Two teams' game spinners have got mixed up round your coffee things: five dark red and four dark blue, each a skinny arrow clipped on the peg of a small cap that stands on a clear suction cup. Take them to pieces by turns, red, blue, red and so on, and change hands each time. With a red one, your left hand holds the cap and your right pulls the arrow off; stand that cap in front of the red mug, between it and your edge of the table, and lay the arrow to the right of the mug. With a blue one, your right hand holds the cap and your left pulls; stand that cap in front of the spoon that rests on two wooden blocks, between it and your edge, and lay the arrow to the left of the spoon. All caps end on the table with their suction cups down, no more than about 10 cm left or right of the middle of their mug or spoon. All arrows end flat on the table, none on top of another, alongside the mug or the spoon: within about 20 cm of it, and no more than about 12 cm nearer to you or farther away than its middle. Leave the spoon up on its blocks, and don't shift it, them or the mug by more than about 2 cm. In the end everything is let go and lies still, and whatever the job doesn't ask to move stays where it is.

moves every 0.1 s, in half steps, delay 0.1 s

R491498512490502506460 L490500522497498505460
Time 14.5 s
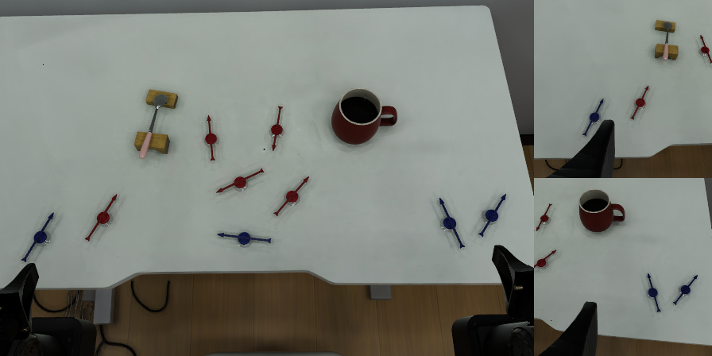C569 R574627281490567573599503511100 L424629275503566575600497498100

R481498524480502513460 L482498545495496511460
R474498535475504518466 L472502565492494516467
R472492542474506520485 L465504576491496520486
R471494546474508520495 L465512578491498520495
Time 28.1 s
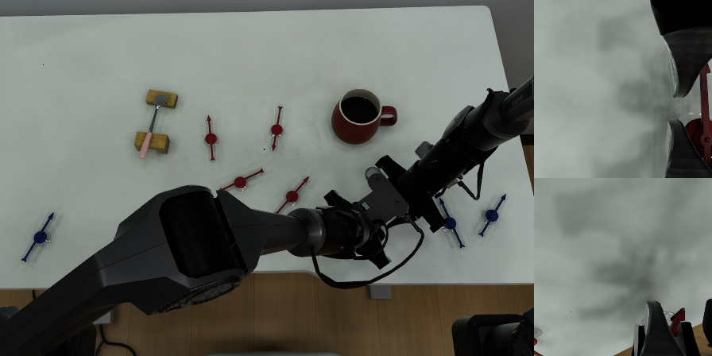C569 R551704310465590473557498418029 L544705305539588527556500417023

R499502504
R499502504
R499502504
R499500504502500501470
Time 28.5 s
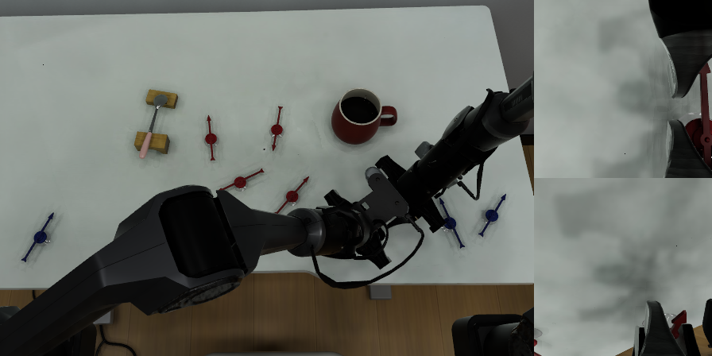C569 R551704310465590473557498418029 L544705305539588527556500417023

R499500504500500500470
R499500504500500500485
R500500500500500500493
R500492500500500500493
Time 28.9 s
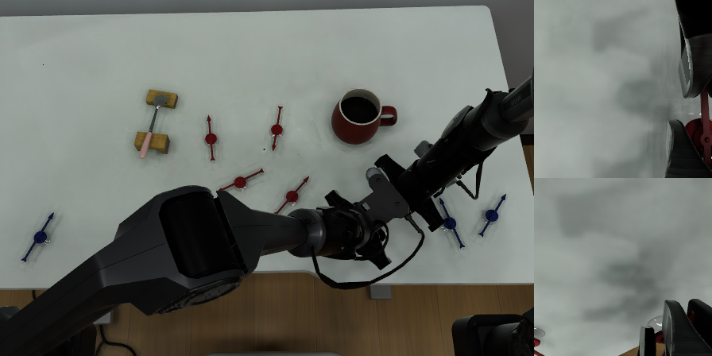C569 R551705310465590474557498418008 L545705305540588527556500417023

R500486500500500500493
R500478500
R501470498
R499474496
R500482494 L497506495
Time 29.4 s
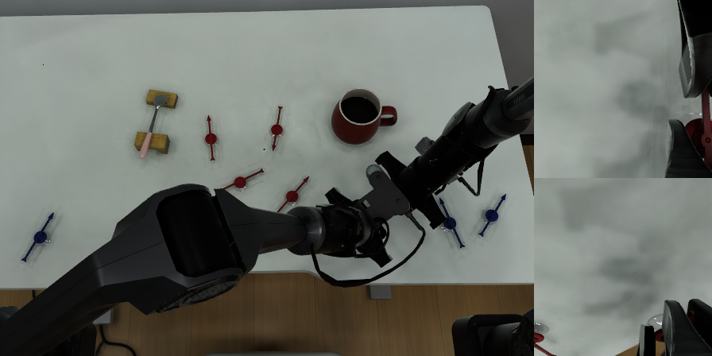C569 R551703311465590475558499418008 L545704306540587527556500417023

R498486493 L498510493
R498492493 L498508493
R500492492 L500506494
R500492492 L500504494
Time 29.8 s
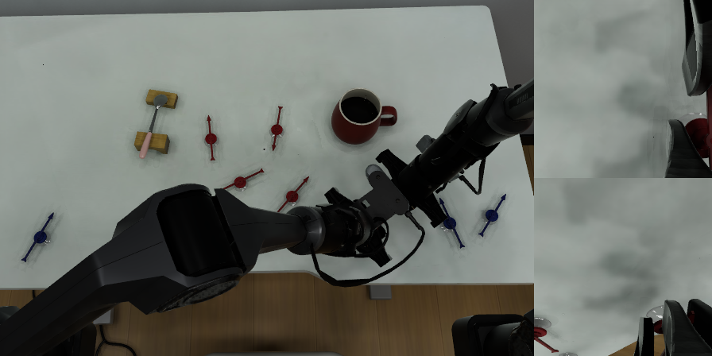C569 R551701312465590475557499418008 L545704306540588527556500417023

R500494494 L499504496
R499496496
hold
hold
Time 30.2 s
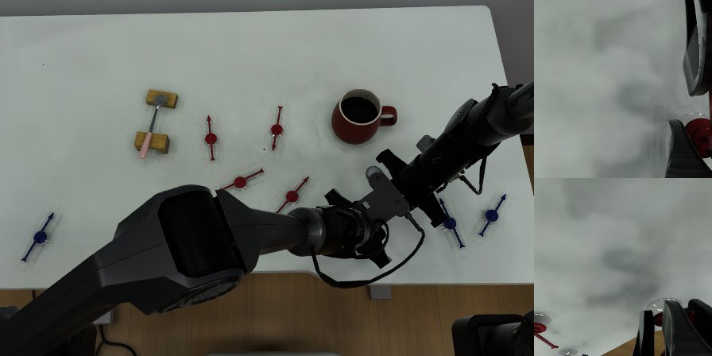C569 R551701311465590474557499418008 L545705306539588527556500417023

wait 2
R521494514 L500512500
R542490530 L500524500
R554488545501504498493 L502528501
R560488563503510497493 L508524502
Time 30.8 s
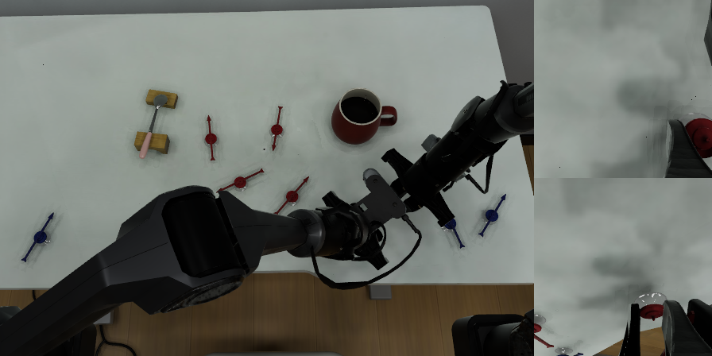C569 R554700312465589473558498418008 L543708305538589527557501418023

R553496572505512497493 L514512504
R548502575505514497493 L515504504
R544510576503514497493 L517496505502500494515
R542514575501514498493 L515494504502500494515
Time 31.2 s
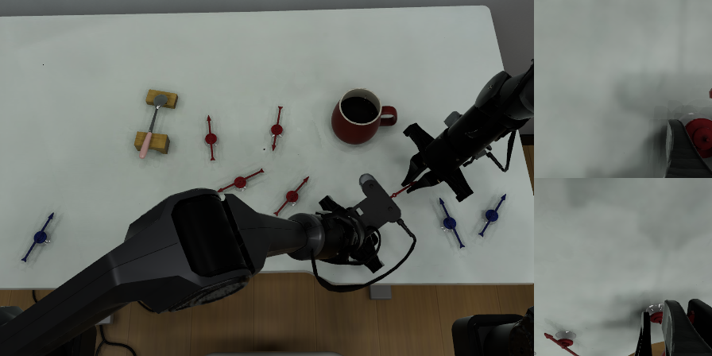C569 R563699325464591478551499414008 L543712305537589527557501418027

R542514575501514498493 L515494504502500494510
R542512575501514498493 L514492504
R542512575501514496493 L508468500
R542512575501514496493 L503444497500500494500
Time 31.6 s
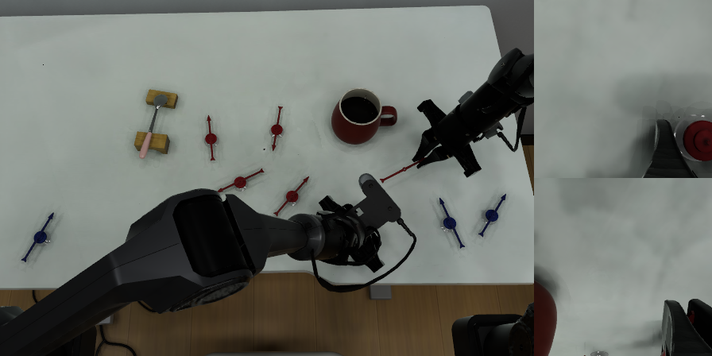C569 R569700335464591481545499411008 L543712305537589527557501418037

R542512575501514496493 L493438494492486492500
R543512573503514497493 L489440495487472488500
R543512573503514497493 L478456496480462489514
R543514573501514498493 L468468498478456490514
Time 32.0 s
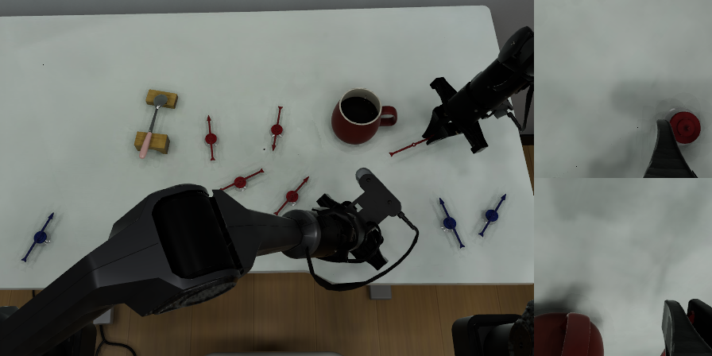C569 R576702349464592485538499407008 L541703304538588526565494424044

R542514575501514498493 L460474502477454494507
R543514573501516498493 L455478507477452494500
R537524562501514496493 L452480508476452496500
R532534552501514496493 L450482508476450496500
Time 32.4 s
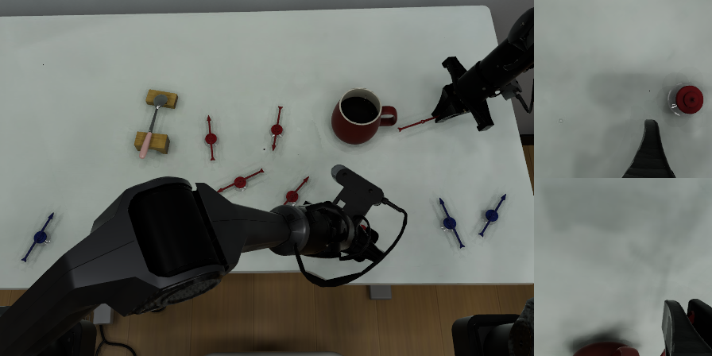C569 R583705361464593488530499405008 L535701303535591524581484443051

R520540532501508498493 L451482506478452496500
R511540520 L451484506478452496500
R508534510 L451484506478452496500
R506526508 L449484505478450496500
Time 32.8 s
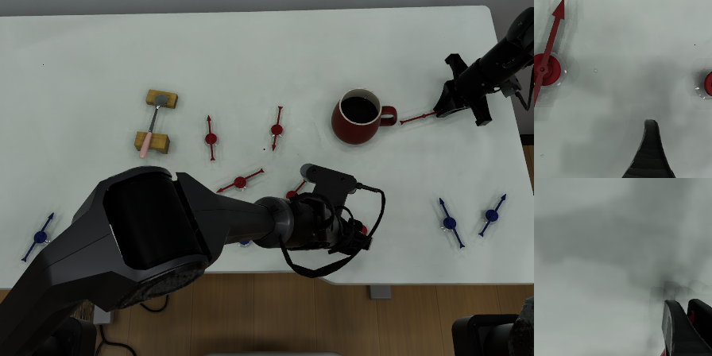C569 R585711364465593488527498404008 L528700303531592522591478465051

R506516508502502499514 L449484505480450497500
R506510510504502499514 L451484504480450497500
R506510508502502499510 L451484504480452497500
R506510508 L451484504480452499500
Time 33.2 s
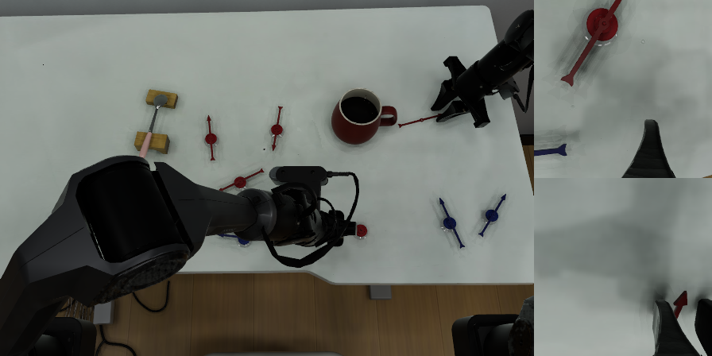C569 R585712364465593488527498404020 L520698303527594519596474495051

R508484508506502500500 L451484504480452499500
R510458509509502498500 L452484502480450497500
R502436501514494493500 L452486502480450497500
R492420500521486489500 L452486502480450497500
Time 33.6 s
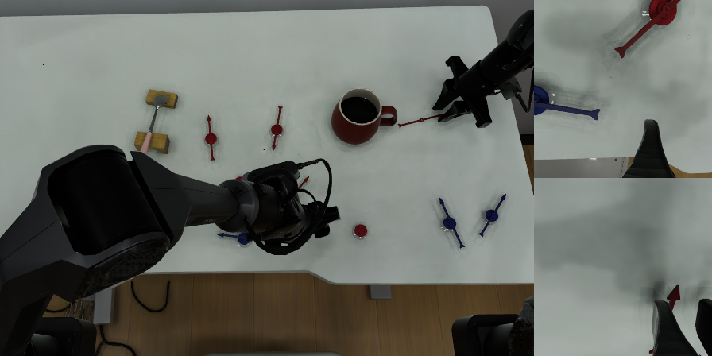C569 R585709363465593489527498404020 L514696303524596516594473519051

R475420491524478488531 L454486502480450497500
R460426485524472486531 L452486500480452497500
R449432480524468486517 L452486500480452497500
R447434480524466486500 L452486500482452497500
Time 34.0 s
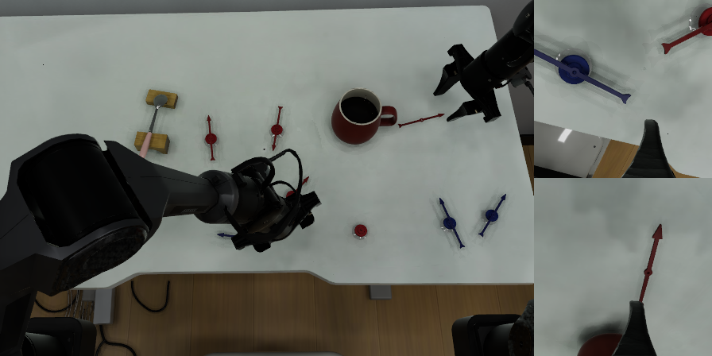C569 R582696360472596495536506407050 L507695303522597512585475545051

R447438480526466486500 L454488500482450499500
R447440480528464487500 L455488498482450499500
R439456473526462488500 L455488498482450497500
R432472469523458490500 L453488498482450497500
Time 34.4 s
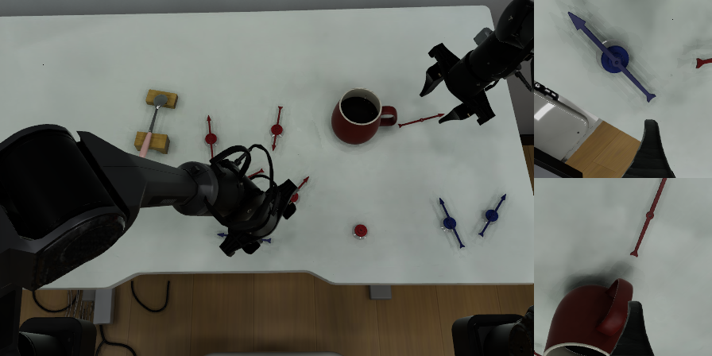C569 R571686354479598502556514418051 L499693303520598509568480571051

R426486466521456489500 L455488498482450497500
R426494466520456489500 L457488497482450497500
R426496466519456491500 L459488497480450497500
R426496466521454491500 L460490496480450497500
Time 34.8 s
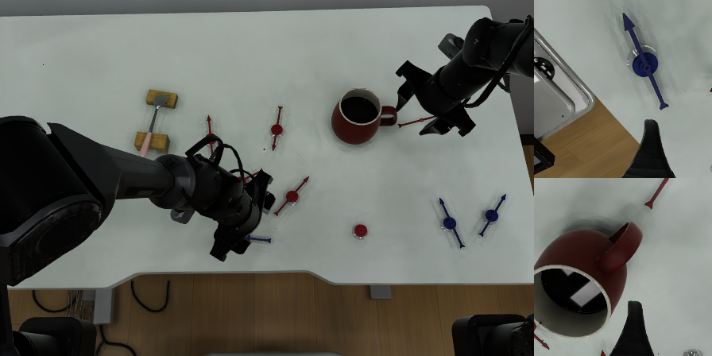C569 R559685346483598506574516435051 L493692303520598506546486587051

R449494482516468494500 L470492496486466498500
R454494486516470496500 L476498496488470499500
R454494486516470496500 L478500496488470499500
R457494484516470496500 L478500496487470501500
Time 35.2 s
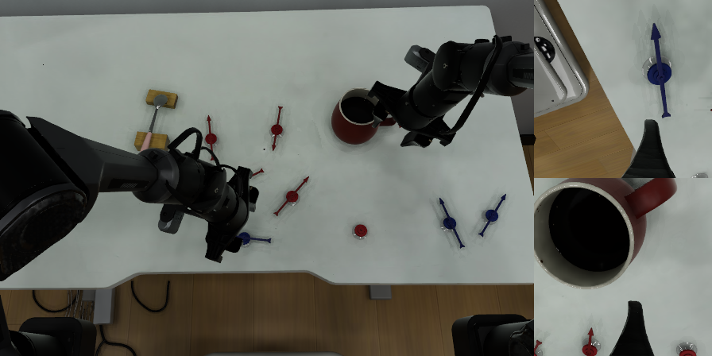C569 R551685341485598509585518450051 L489692303520598503530491595051

R465494491513478497500 L483500495490478499500
R472494495513482499500 L485504496491484502500
R474494495513484499500 L486510496491488502500
R474494495511482499500 L486512496491490502500
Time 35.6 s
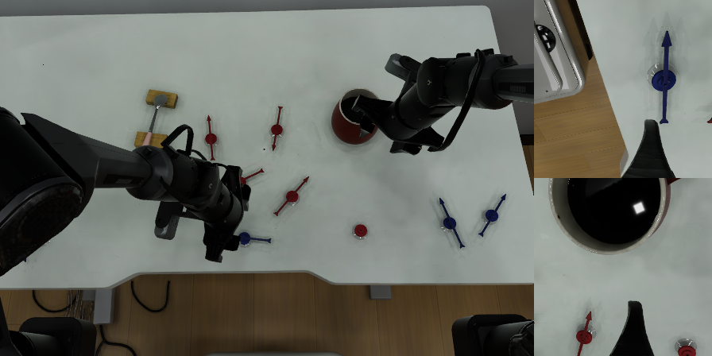C569 R547685338485598511589518459051 L488692304520598502521494598051

R474492497511484499500 L487514494491490504500
R478492498511486499500 L487514494493492504500
R480494499508486500500 L489514495493494504500
R480494499508488500500 L490512497493494502500
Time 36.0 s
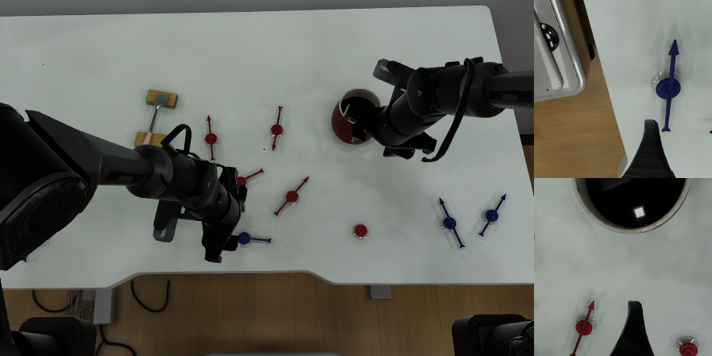C569 R543684336485598513593519467051 L486694303518598500516497599051

R480494499508488500500 L490512497493494502500
R483494502508492500500 L494508498496496501500
R490494506508494500500 L496504499
R494494509506496502500
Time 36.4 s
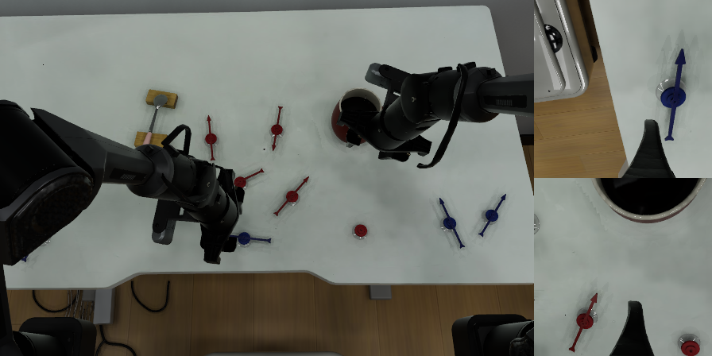C569 R541685335485598513594519471051 L485696303517598498515499599051

R496494509506496502500
R496494509506496502500
R496494509 L498502501
R496494507
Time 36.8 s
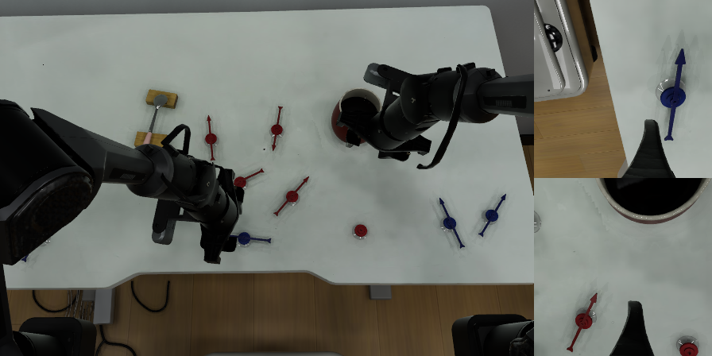C569 R541684336485598514594519473051 L485696303518598498514499599051

R497496503
hold
hold
hold
